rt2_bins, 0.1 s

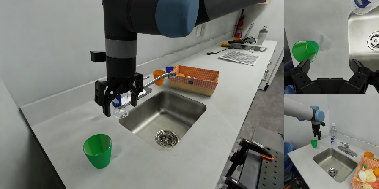R 528 243 306, 1 10 -100, -9 -99 -10, 85. Camera 250 449 552, 59 -63 -50, -73 -68 -1

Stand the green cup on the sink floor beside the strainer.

0 128 130 127 128 128 128 0
